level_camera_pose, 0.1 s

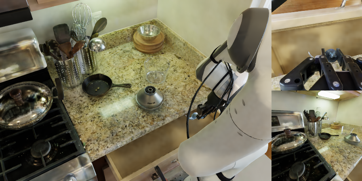R 304 837 635, -30 95 1, -88 -27 -40, 28. Camera 859, 0 72 69, 100 0 0
R576709409470595501412473460028

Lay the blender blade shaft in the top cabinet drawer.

R577722410470595507414476456000
